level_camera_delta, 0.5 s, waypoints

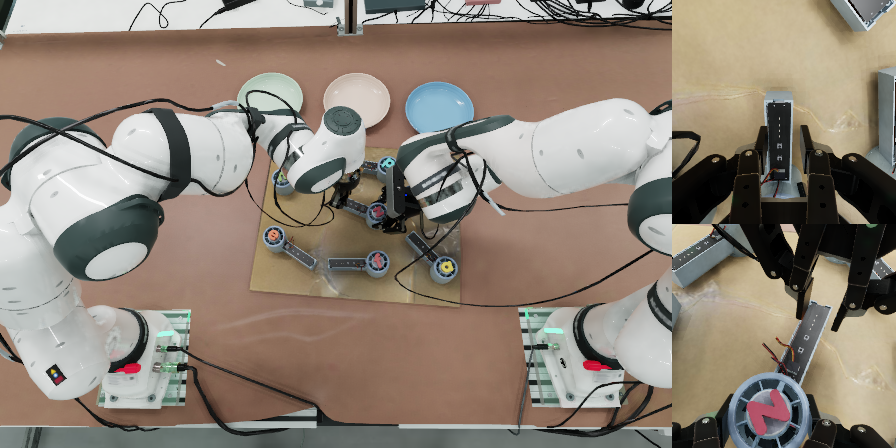R 80 999 380, -62 78 2, 2 -1 100, 60. L -2 974 424, 0 100 1, 41 -1 91, 31. Camera 1037, -3 94 34, 100 3 0

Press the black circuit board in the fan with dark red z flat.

R501506499499500499460 L505508514498500501501
